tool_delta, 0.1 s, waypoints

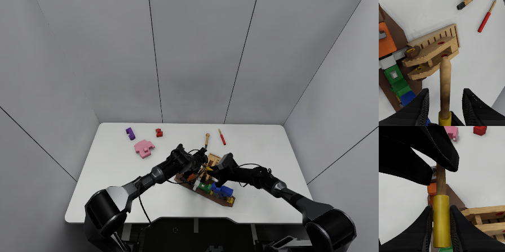R 114 782 390, -74 55 39, 54 13 83, 14. L 67 764 416, 40 81 42, 55 -58 60, 31. Camera 970, 2 77 63, 100 -2 0

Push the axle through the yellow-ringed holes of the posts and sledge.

R500500500500498500486 L499499497500500501501
